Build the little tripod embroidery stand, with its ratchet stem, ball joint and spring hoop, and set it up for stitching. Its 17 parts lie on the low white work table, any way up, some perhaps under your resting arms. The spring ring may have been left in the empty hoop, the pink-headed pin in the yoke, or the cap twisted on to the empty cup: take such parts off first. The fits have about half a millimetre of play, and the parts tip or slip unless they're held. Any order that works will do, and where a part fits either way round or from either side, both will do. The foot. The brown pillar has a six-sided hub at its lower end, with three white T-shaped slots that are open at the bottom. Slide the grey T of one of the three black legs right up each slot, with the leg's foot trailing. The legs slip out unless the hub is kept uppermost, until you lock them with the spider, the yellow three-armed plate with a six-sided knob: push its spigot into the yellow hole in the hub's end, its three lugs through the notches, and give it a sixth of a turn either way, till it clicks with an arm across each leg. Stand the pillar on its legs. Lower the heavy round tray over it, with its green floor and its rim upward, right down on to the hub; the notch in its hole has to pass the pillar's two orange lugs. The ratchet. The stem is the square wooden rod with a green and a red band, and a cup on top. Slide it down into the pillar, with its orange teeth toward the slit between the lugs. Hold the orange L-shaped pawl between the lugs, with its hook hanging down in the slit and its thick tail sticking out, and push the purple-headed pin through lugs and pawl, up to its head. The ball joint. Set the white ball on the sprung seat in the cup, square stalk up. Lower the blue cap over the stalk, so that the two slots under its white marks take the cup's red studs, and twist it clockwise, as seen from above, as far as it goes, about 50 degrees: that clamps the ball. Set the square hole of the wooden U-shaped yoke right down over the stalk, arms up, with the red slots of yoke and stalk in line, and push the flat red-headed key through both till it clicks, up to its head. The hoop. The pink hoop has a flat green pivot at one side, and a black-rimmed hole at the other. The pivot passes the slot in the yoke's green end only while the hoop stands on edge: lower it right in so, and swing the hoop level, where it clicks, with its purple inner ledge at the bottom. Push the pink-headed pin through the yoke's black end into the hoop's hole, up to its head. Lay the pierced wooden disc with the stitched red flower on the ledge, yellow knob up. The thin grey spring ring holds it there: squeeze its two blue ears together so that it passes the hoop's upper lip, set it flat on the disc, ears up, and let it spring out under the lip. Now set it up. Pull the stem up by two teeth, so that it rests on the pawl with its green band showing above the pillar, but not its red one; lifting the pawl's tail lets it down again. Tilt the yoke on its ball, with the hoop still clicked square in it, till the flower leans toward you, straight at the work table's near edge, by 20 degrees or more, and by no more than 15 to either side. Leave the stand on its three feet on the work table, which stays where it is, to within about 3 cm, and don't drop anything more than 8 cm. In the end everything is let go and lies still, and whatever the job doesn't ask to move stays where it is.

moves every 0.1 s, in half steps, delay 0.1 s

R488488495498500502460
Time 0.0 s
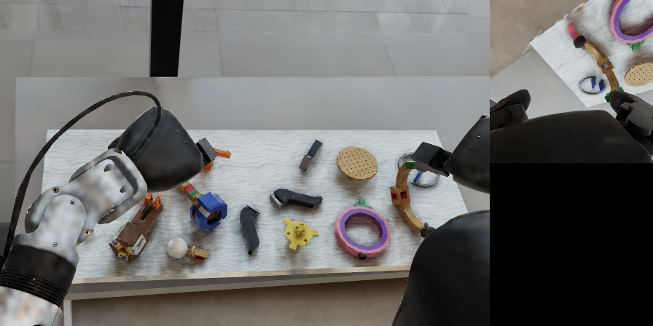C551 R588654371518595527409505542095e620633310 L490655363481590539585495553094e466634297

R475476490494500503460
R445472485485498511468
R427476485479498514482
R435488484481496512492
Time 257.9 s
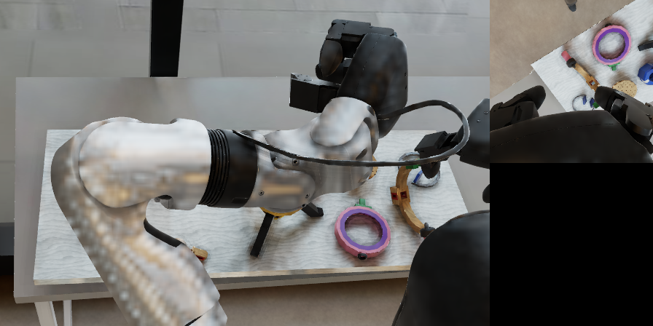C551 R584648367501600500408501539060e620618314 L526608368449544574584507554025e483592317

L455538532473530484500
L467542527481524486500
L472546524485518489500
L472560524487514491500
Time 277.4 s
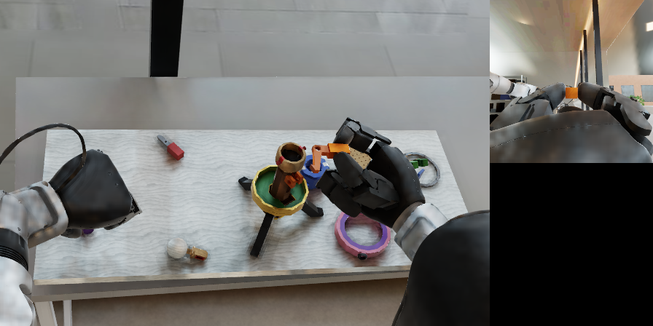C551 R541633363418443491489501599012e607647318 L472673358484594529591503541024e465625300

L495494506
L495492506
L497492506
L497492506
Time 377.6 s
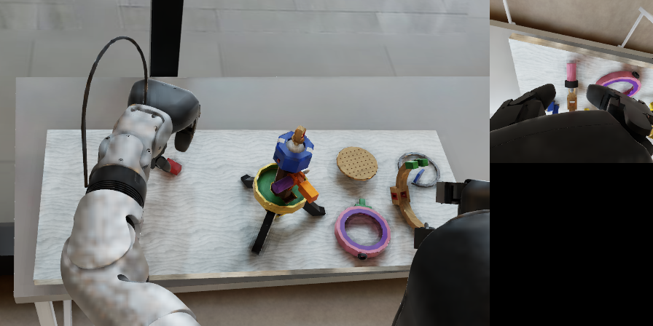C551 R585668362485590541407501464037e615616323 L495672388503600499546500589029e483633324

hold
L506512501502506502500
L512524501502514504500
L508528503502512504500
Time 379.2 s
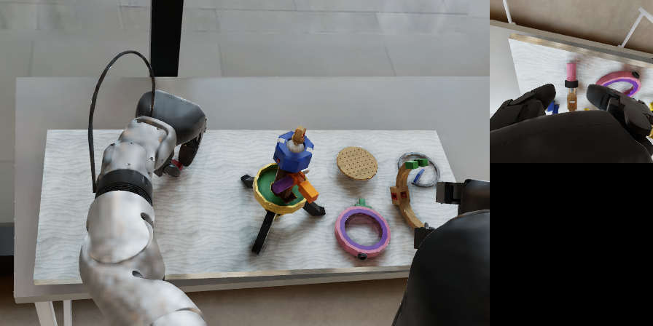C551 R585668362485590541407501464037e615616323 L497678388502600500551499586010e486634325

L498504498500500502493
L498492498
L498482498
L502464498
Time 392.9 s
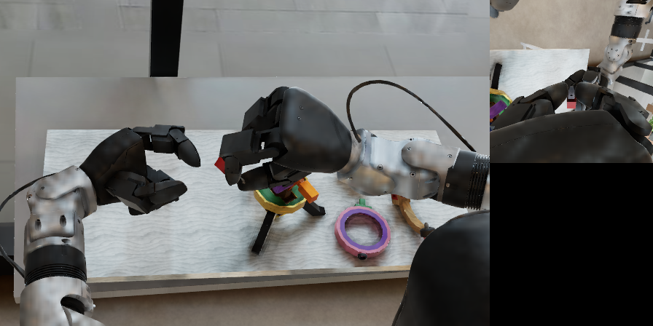C551 R513636353438577485424436486006e588618339 L500643358587471461539493592027e475645307

R492490501456500496498 L494494501
R492490501456500498498 L494498499
R492488501456500498498 L496500500
R490490501456498498498
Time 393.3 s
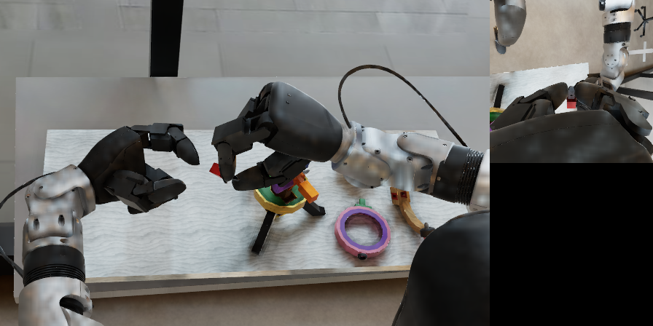C551 R511636353441573465422438502006e586619340 L500642358588471461538492592027e475645306

R492492501456500496498
R492492503456500496498
R492492503456500496498
R492490503454500498498
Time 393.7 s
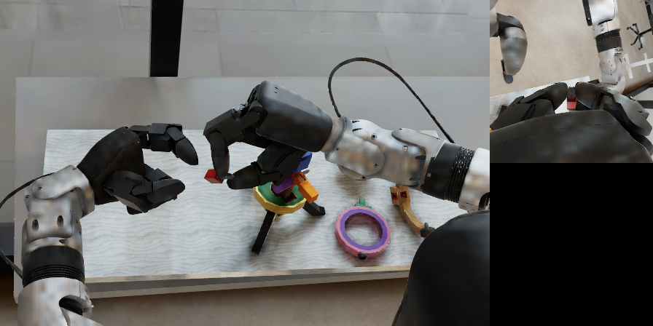C551 R510636353445565447418444516006e584620340 L499642358588471462538492592027e474645306

R492490503454500498498
R496490504470502499498
R498492504486502503498
R500494504
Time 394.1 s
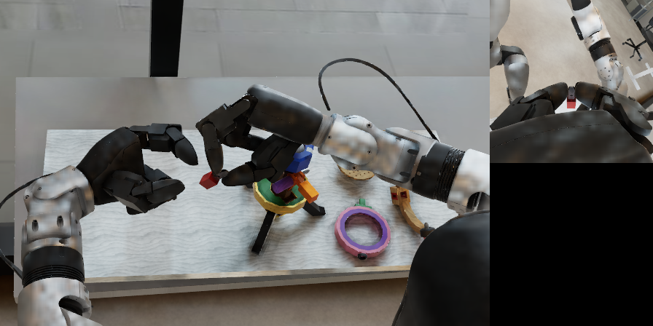C551 R509635353447555436417450526006e582621340 L499642358588471462538492592027e474645306

R500494502
R500494502
R500494500
R500496502
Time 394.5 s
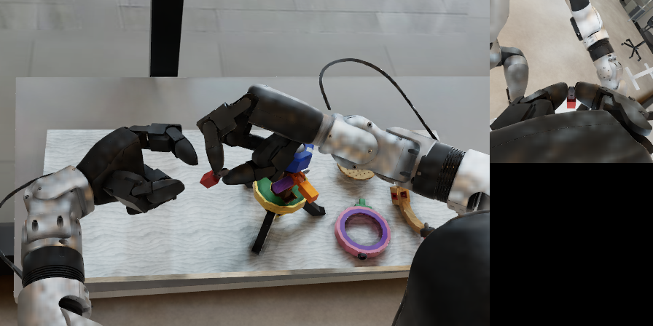C551 R509635353446554435418450527006e582621340 L499642358588471462538492592027e474645306

hold
hold
hold
hold
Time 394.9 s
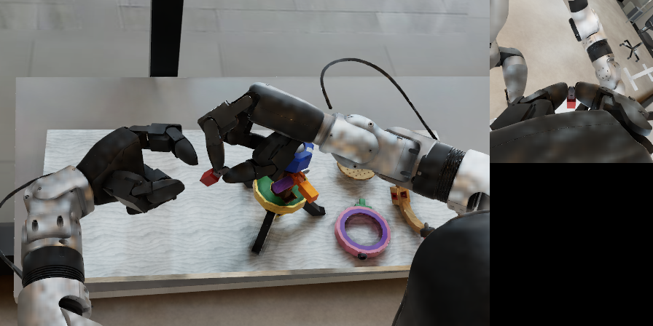C551 R509634353446553435418449527006e582621340 L499642358588471462538492592027e474645306

L510496497502502500500
L519494494
L523492492506504501500
L517494493
L514496495
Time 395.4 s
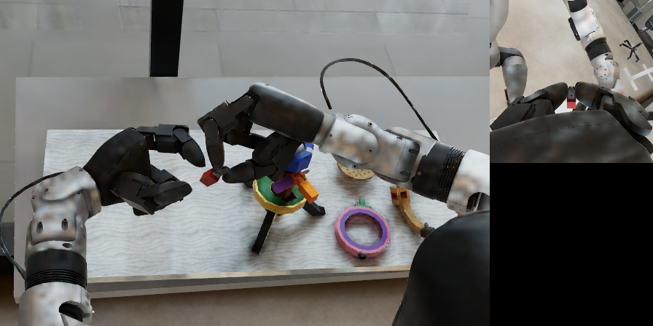C551 R509634353446553435418449527006e582621340 L502642357588472460538490592027e474645305

L516496495
L516494495504502500500
L514494495
L512496495
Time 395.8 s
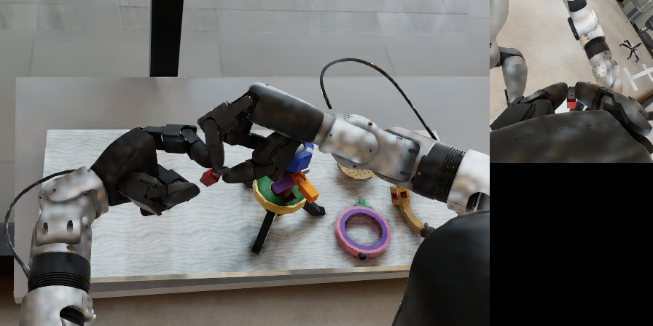C551 R509634353446553435418449527006e582621340 L504641357588473460539489592027e474646304

L512496495502504498500
L510496497
L506498499
L506498499
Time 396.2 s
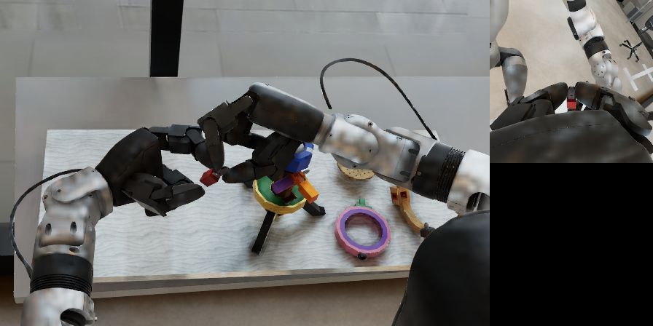C551 R509634353446553435418449527006e582621340 L505641356587474459539488591028e474646304

L504498498500502500471
L504498498500502500471
L504498498500502500482
L504500500500500500493
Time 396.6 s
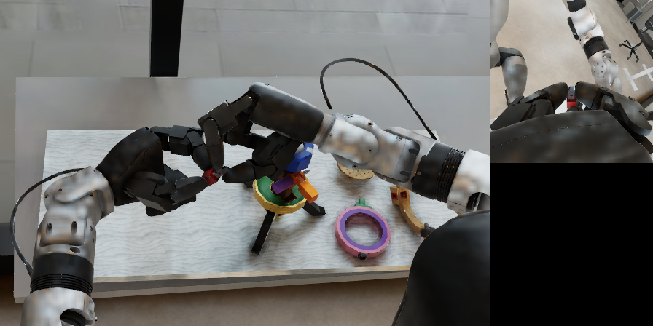C551 R509634353446553435418449527006e582621340 L505641356587474459540488591010e474646304

L504500500500500500493
L502500500500500500493
hold
hold
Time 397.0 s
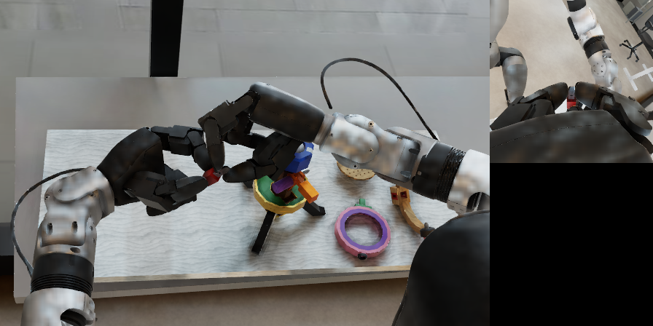C551 R509634353446553435418449527006e582621340 L505641356587474459539488591010e474646304

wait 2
R500500500500500500520
R502500502500500500520
R507494509500500500514
R515488515500500500511
R524478526500500500508
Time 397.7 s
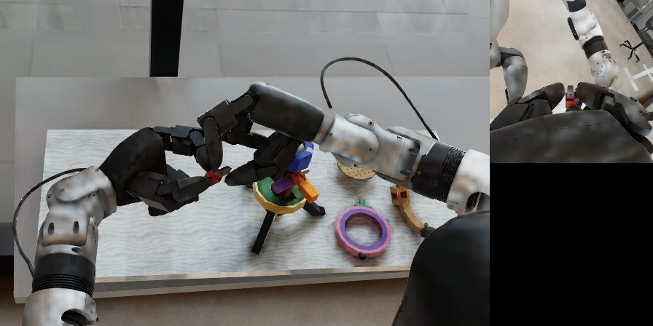C551 R510634354446553435418449527015e582621340 L506641356587473458540488591010e474646304

R531470535500502500507
R524476528502502500506
R513484515502500502506
R506492505502500502505
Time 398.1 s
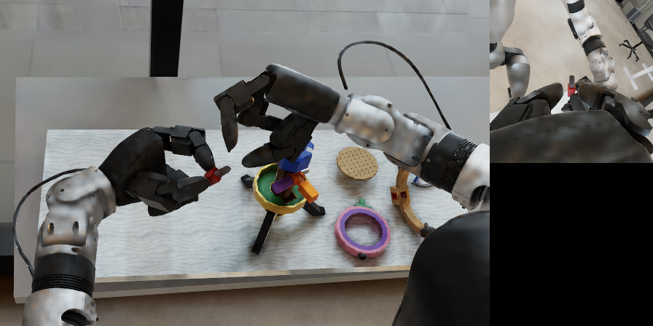C551 R513631358446553435418450527017e583620340 L506641356587473459540488591010e474646304

R504494502502500500505
R502496502502500500505
R502496502502500500505
R502496502502500500505
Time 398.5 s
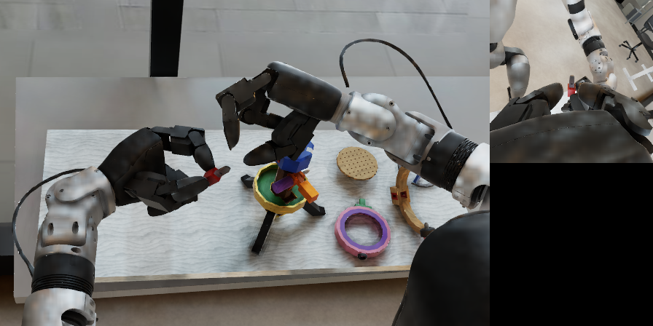C551 R513631359446553435418449527017e583620340 L506641356587473459540488591010e474646304

R502496500500500500505
R502498500500500500505
R500500500500500500505
R500500500500500500505
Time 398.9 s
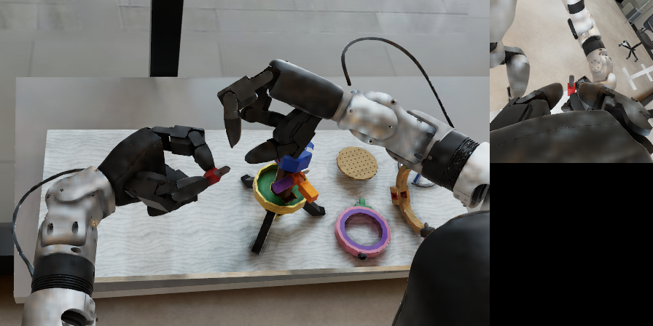C551 R514630359445553435418449527017e583620340 L506641356587473459540488591010e474646304

R500500500500500500505
R516492505504500498522
R533482511508498497522
R554474501521496494518
R565470488531494491513
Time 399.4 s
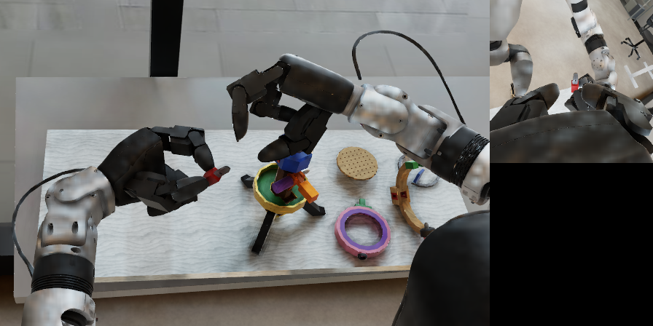C551 R519627360446557438418449525030e587618339 L506641356587474459540488591010e474646304

R548482482525494492509
R546500476525490490507
R560508479527492490506
R562506482527494490506
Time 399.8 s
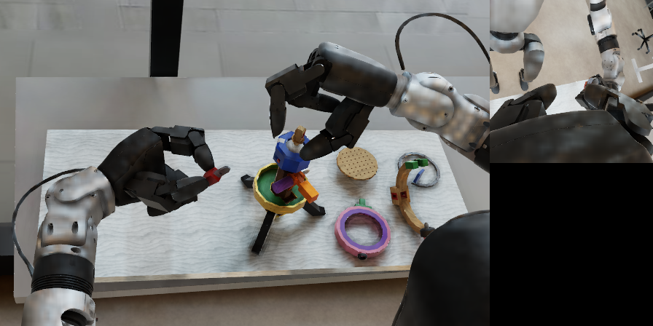C551 R530624358451570448414450514033e596613336 L506641356587474459540488591010e474646304

R560512477527492490505
R566518478527492488505
R568520482527494490505
R566526482527494488505
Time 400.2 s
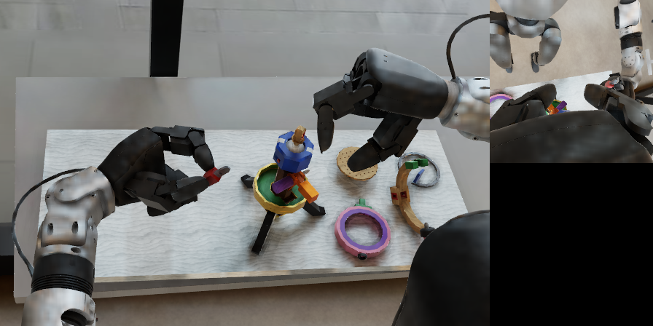C551 R542625355456580459412453503034e605611331 L506641356587474459540488591010e474646304

R570530482529492489505
R562526484527492490505
R560532483529492491505
R564538484533492489505
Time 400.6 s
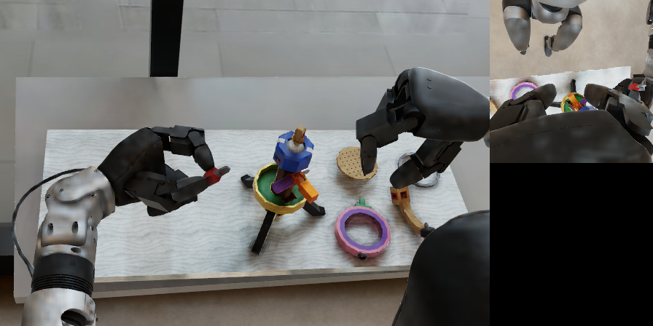C551 R553629353462588473409459492034e611611325 L506641356587474459540488591010e474646304

R549532488525494490505
R547536490527492488505
R553542491533494489505
R565556494539494486505
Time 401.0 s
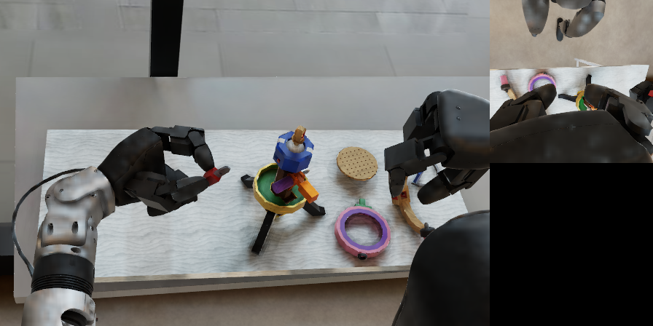C551 R563635351468594489407466483034e616612320 L506641356587474459540488591010e474646304

R563558496542492484505
R558562503542490484505
R557564509542492484505
R539546510529494489505
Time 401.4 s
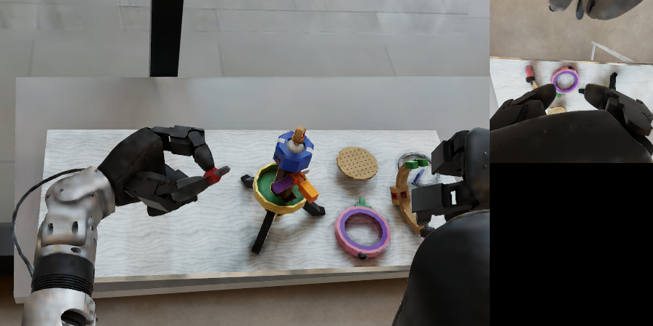C551 R573645350475596510406479472034e619614315 L506641356587474459540488591010e474646304

R537546515529494489505
R540554522531494489505
R540556520527496488505
R534554525523496490505
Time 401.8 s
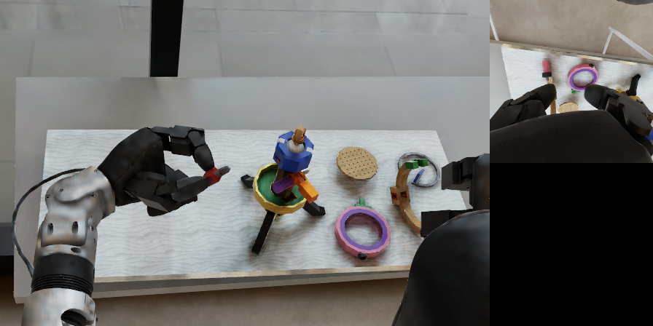C551 R580653353480594527407490466034e620617313 L506641356587474459540488591010e474646304

R529552529519498492505
R528554529517500492505
R528546523513500491505
R521536514509500493505
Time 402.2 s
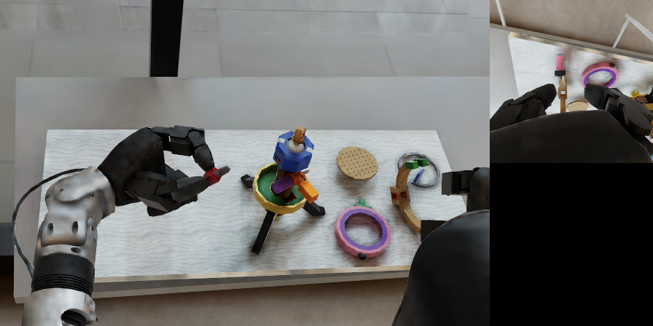C551 R583660359482591538407497463034e620620315 L506641356587474459540488591010e474646304

R517532510505500494505
R512530505500500496505
R510530505500500498505
R510528503498502498505
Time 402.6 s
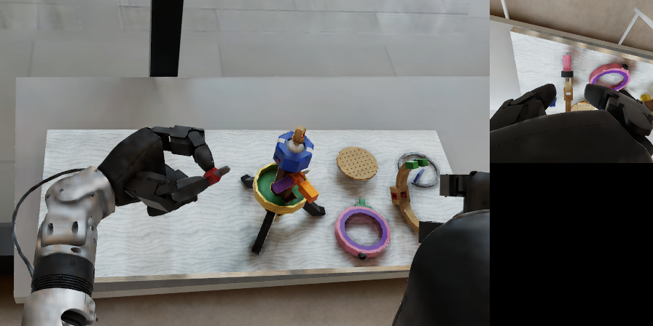C551 R584664361483590541407499463034e619623317 L506641356587474459540488591010e474646304

R508526503498502496505
R508526501498500496505
R508526501498500496505
R508522499498500498505
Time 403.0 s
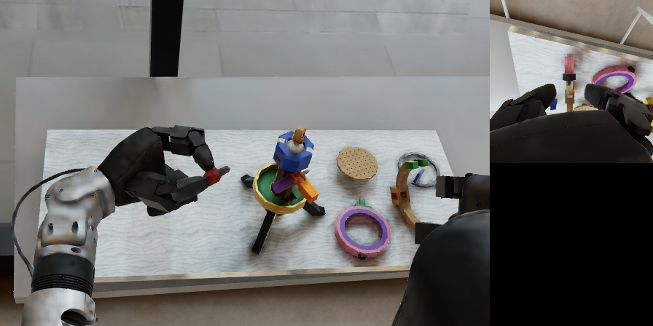C551 R584666363484589542407500463034e618624318 L506641356587474459540488591010e474646304

R509516495496500498505
R507514493496500498505
R507512493496500498505
R505512492496500498505
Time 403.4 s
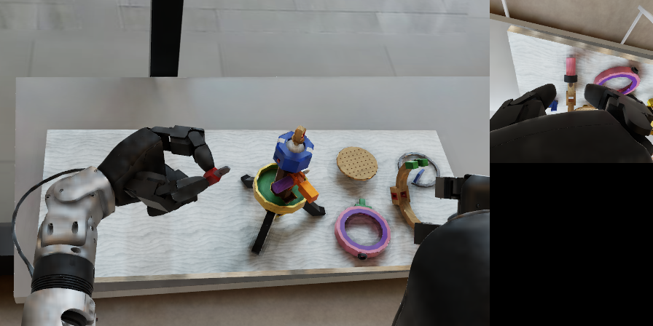C551 R584667363484589542407500463034e617625318 L506641356587474459540488591010e474646304

R505512492496500498505
R505510494498500498505
R502506496498500498505
R502502498500500500505
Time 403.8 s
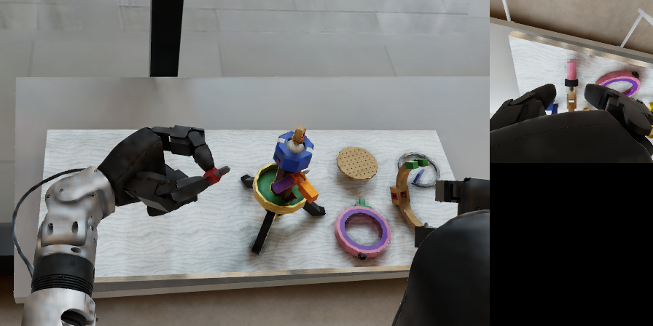C551 R585668362485590541407501463034e618625318 L506641356587474459540488591010e474646304

R500500498500500500505
R500500500500500500505
R500500500500500500505
hold
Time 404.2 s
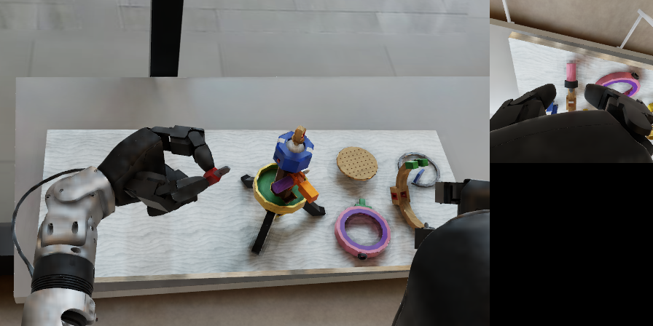C551 R585668362484590541407501463034e617626318 L506641356587474459540488591010e474646304

hold
R497510506
R495522512500502500500
R497524514
R499522512
R501516508
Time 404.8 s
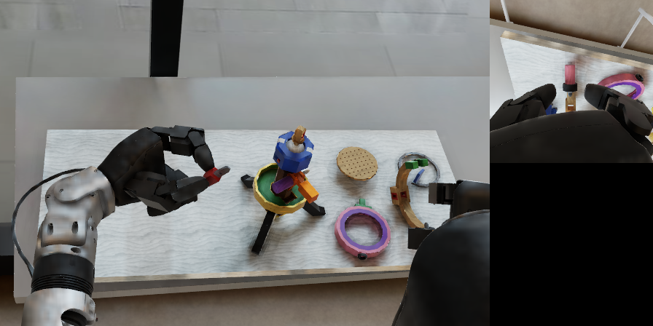C551 R584672364485590541407500463034e616628320 L506641356587474459540488591010e474646304

R499512506
R500510504
R498508502
R500504502
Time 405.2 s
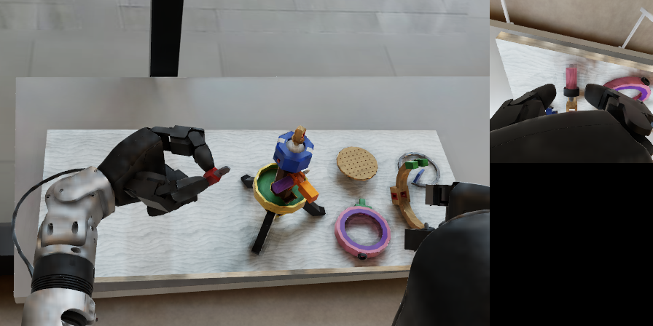C551 R584674365485590541407501464034e615629321 L506641356587474459540488591010e474646304

hold
R498502500500500500464
R498500500500500500464
R498500500500500500477
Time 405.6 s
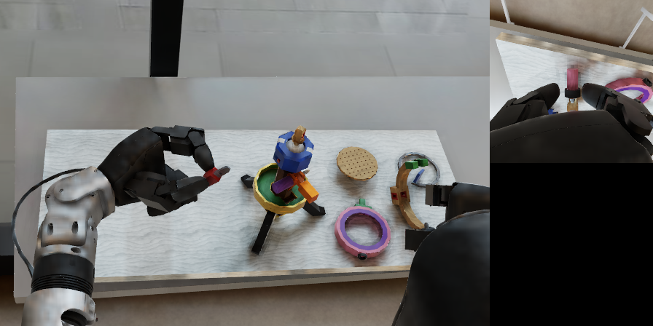C551 R584674365485590541407501464018e615629321 L506641356587474459540488591010e474646304

R498500500500500500486
R498500500500500500486
R498500500500500500486
R496488502486504495490
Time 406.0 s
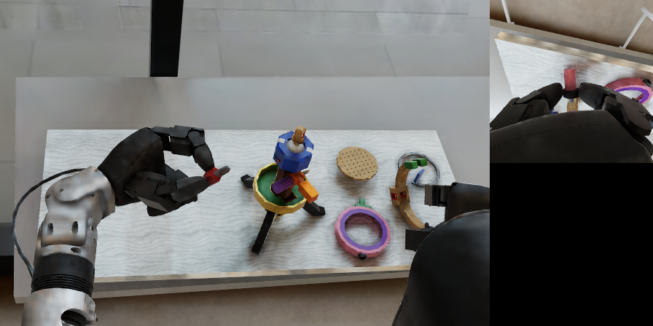C551 R584674365485590541407501464018e614628322 L506641356587474459540488591010e474646304

R494478503473506489490
R489470505463512489490
R492472503459518490490
R490472501459524492490
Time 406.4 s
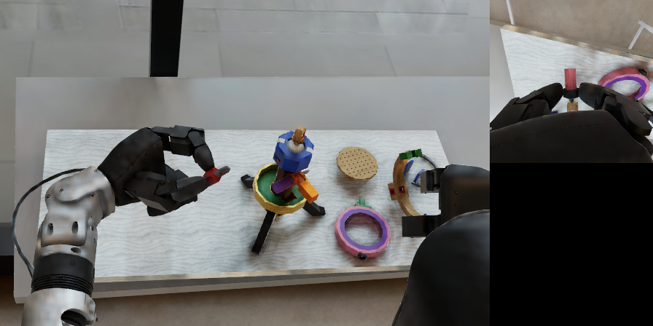C551 R582669367494597525405502469018e612625325 L506641356587474459540488591010e474646304

R488470503463526493490
R484468505464530497490
R481464508468530499490
R479464508474534502490
